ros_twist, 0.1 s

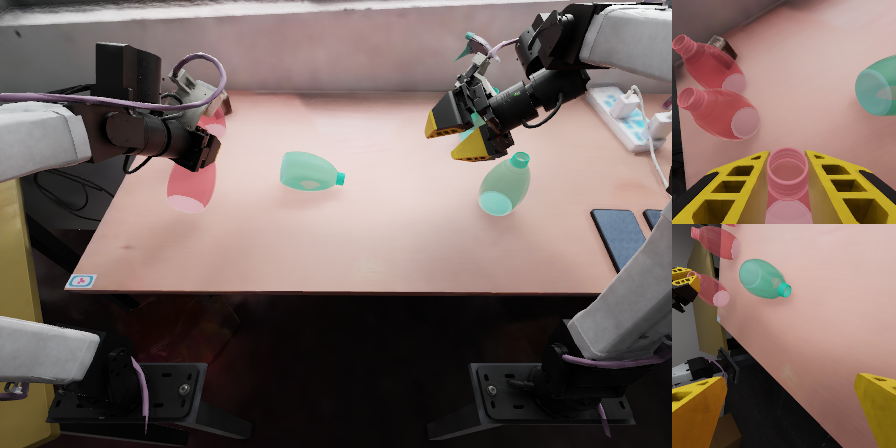R 350 -183 173, 8 74 -67, 26 -67 -70, 94. L 380 240 149, 70 -14 -70, -40 -89 -22, 24. Camera -87 -6 545, 59 1 -81, 0 -100 -1

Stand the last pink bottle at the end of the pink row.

right_twist: {linear: {x: 0.025, y: 0.062, z: -0.046}, angular: {x: -0.03, y: -0.54, z: 0.48}}
right_gripper: {position: 0.094}
left_twist: {linear: {x: 0.002, y: 0.069, z: 0.010}, angular: {x: -0.31, y: -0.30, z: 0.03}}
left_gripper: {position: 0.020}
